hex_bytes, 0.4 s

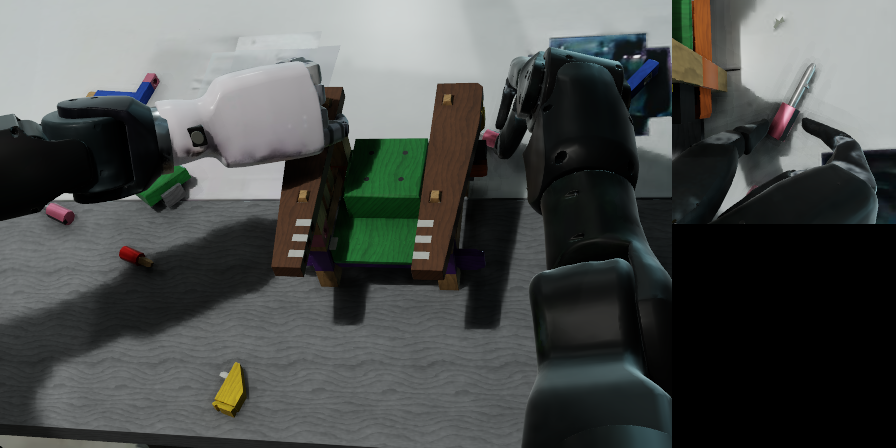R 32 705 653, -38 92 7, 19 0 98, 27, tips 3 89 173, 5 139 185, -7 91 119, -28 92 121, -46 95 119. L -140 597 603, 13 71 70, 98 -1 -18, 41, tips 14 98 165, 16 163 170, 22 103 108, 41 105 108, 58 110 105. Camera 720, -15 77 62, 98 19 0

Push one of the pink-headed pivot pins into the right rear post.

7FC800839800800800A78800800800800800800800800800800800800800800800800800800800800800FFF800800800800800800800800800800800800800800800
